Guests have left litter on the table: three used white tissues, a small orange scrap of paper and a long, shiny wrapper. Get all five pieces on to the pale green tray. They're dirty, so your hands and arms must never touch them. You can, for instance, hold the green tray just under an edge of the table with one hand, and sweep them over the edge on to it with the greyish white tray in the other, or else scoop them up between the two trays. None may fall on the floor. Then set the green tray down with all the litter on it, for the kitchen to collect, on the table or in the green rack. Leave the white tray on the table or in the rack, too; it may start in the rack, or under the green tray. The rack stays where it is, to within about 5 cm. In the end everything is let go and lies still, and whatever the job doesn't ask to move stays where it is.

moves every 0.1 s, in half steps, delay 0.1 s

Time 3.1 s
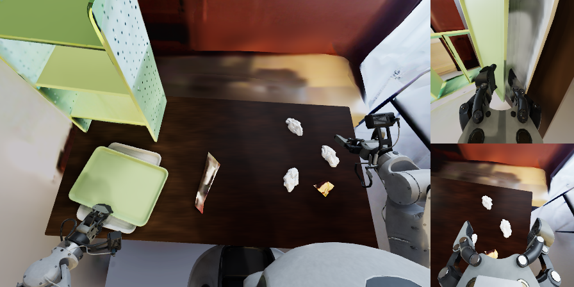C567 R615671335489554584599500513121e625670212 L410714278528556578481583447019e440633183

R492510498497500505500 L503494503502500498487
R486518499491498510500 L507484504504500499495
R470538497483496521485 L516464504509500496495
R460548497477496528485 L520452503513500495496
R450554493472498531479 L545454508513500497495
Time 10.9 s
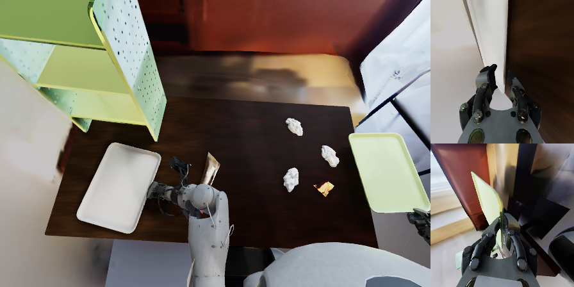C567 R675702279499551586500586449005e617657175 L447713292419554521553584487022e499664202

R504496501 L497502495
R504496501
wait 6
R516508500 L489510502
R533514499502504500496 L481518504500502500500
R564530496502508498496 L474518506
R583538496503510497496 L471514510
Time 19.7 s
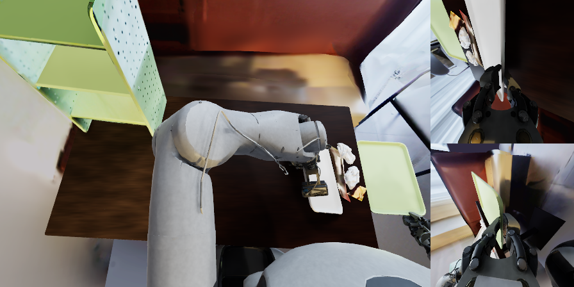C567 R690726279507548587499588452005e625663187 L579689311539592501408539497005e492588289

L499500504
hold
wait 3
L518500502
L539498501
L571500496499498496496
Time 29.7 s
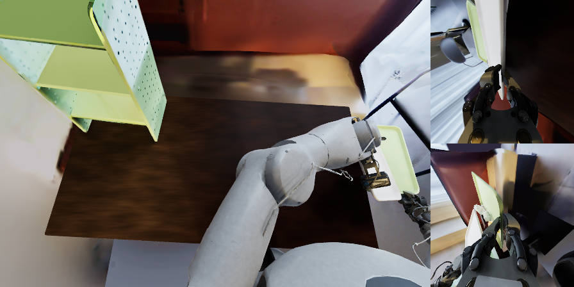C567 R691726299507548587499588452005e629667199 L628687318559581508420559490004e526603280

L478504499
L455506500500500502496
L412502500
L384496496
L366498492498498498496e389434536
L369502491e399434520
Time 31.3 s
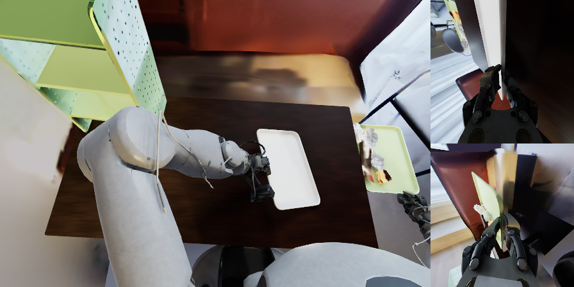C567 R691726299507548587499588452005e629667199 L546698312569571512430570488004e465587284

L378530486499494494496e443506471
L392536486499496494496e458514478
L423546488501498496496
L441556489500498498496
L467562490498498498496
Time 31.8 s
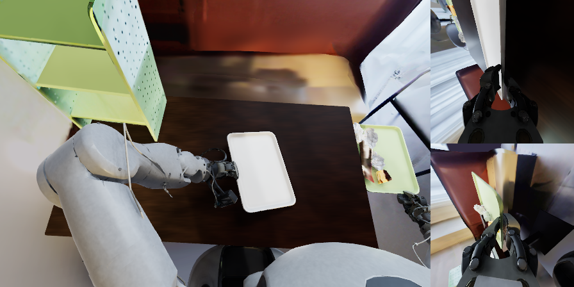C567 R691726299507548587499588452005e629667199 L522705310574565515436576487005e453591278

L475568492
L488556491498500500496e529540517
L492542492e533528518
L494526492
L494514492
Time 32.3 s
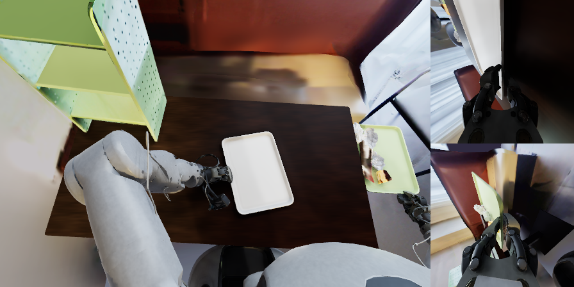C567 R691726299507548587499588452005e629667199 L519717309576563516438577487005e456600280

L495506495
L495506495
L495506495
L497504495
L498504498
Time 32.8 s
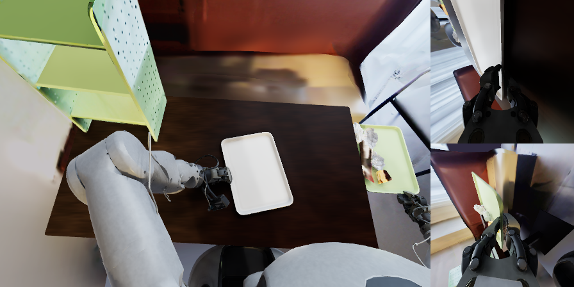C567 R691726299507548587499588452005e629667199 L518717309575564516438577487005e457601281

L498502498
L498502498
R500492500 L497502497500500500516
R500484500500502502496 L495502497500500500516
R502468500 L489496495500500500513
R502458498501500504496 L482492496500500500505e505486503
R503452497503500507496 L464480494e494472499
R505450497 L456466496
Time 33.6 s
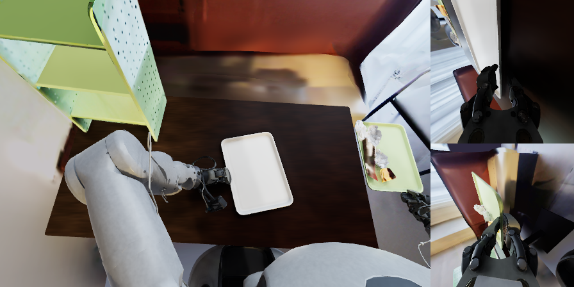C567 R691720299506548587496588452005e629666197 L515717307575564515438577486019e456598280

R484458498502500502496 L443428497502500500521
R461470499501498504496 L434400499502500498521
R430486500499494504496 L446402504504500499534
R410494500500494500496 L459420507504500499523e448440447
R399500502500494500496 L483454504502500498514e463472463
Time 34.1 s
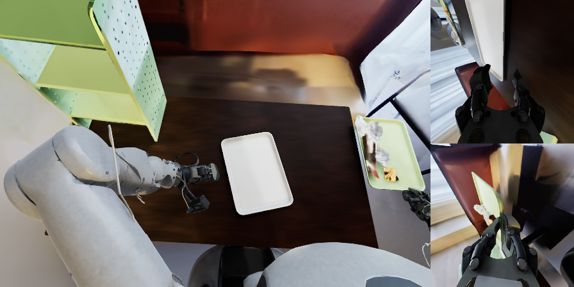C567 R683712299504548588495588452005e624666193 L501701305574565515436576486051e447584274

R398502499500494502496 L497476512
R397500501500492502496 L507490506
R397498501502492500496 L505492505
R402500500500494500496e434490483 L505492505
R403500501500494500496e438488484 L503494507
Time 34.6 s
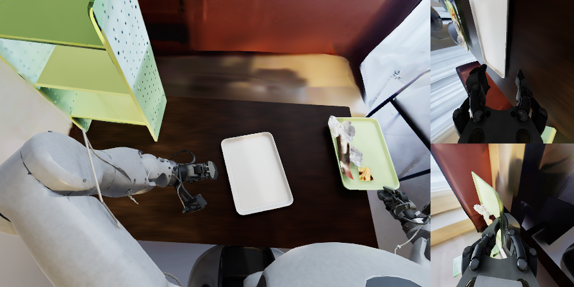C567 R659712300499548588499588452005e610664187 L500697305575565515437576486059e443581270

R409500502500496500496 L503496505
R414504501500494498496 L502496502
R422506501498494498496
R426508502497496495496
R442514501493498496496e497488479 Le491506494
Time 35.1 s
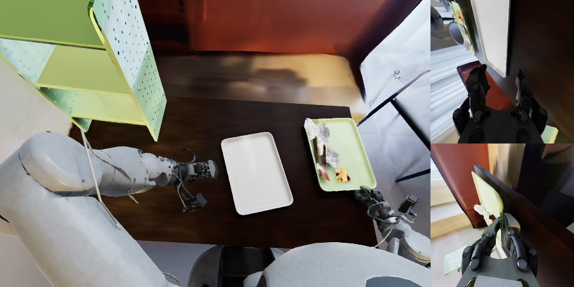C567 R639713300497549587504587451005e599661183 L500696306575564516437576486059e443581269

R455520500488498499496e515492481 Le491506494
R478520497488496497496
R490518498488498497496 L500502498
R499514496492500498496
R498504498e511500496
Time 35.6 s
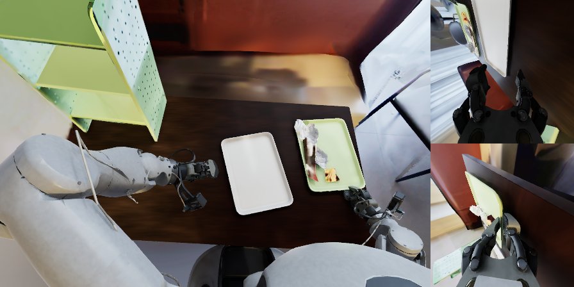C567 R632717300497556583506583444005e599660181 L500696306575564516437577487059e442581269

R500502498e509500496
R498504498
R498504498
R498504498
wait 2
R499500496500500502516
R499500496500500502516
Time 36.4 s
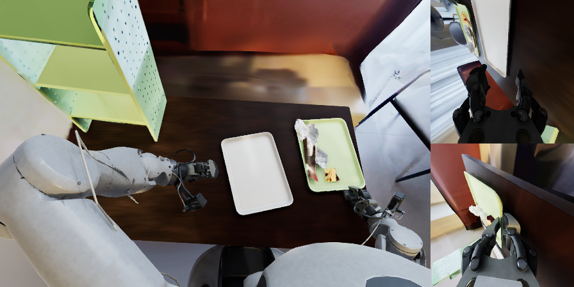C567 R632717301497556583506583444006e601660180 L500696306575564516437577487059e442581269

R503496488500500500513
R504492482e511488478
R510482465e512478464
R510470455
R532438448498500500520
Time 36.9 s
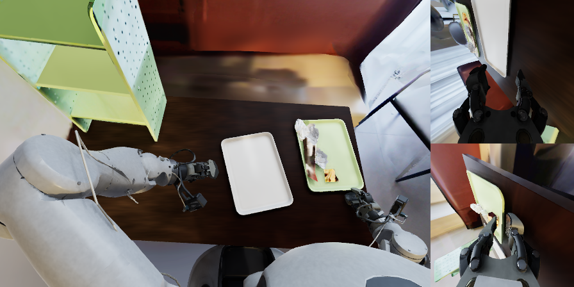C567 R632715296496556583506583444020e602658176 L500696306575564516437577487059e442581269

R555410449498500500520
R560410462501502496533
R549428474501502496523
R525462487500500498514
R513486495
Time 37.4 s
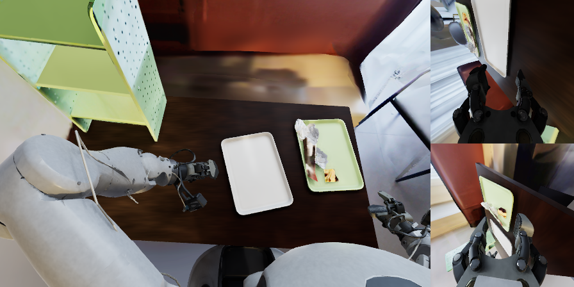C567 R642698287496557582505582443059e604652169 L500696306575564516437577487059e442581269

R502498498
hold
hold
hold
hold
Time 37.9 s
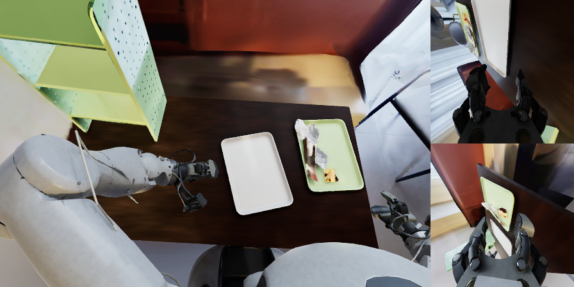C567 R643697286496557582506582443060e605652168 L500696306575564516437577487059e442581269

hold
hold
hold
hold
hold
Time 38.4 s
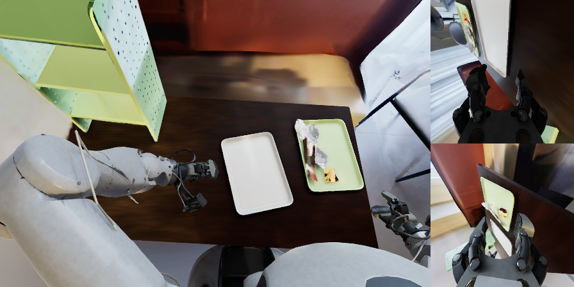C567 R643697286496557582506582443060e605652168 L500696306575564516437577487059e442581269

hold
hold
hold
hold
hold
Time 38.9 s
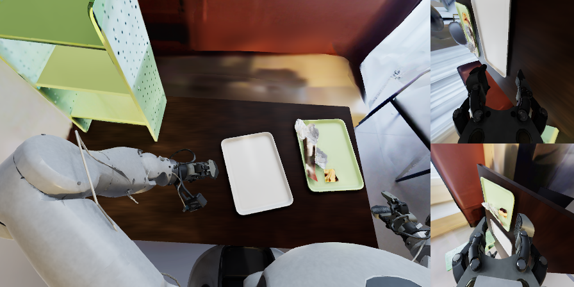C567 R643697286496557582506582443060e605652168 L500696306575564516437577487059e442581269

done
